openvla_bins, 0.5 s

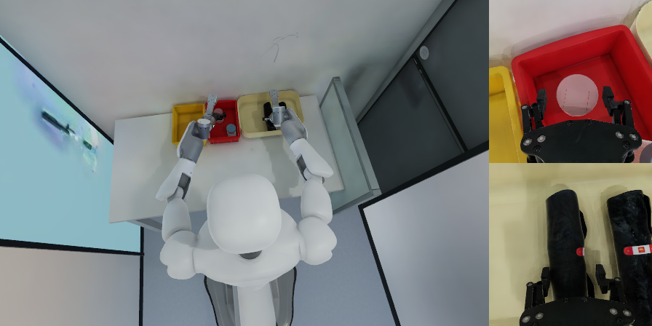R 150 -251 1391, -4 -15 99, 100 -9 3, 59. L -151 -275 1358, 16 -48 86, 98 18 -8, 69. Camera 1242, -1 -37 -93

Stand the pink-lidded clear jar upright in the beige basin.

128 128 128 128 128 128 218 129 128 138 128 128 128 255
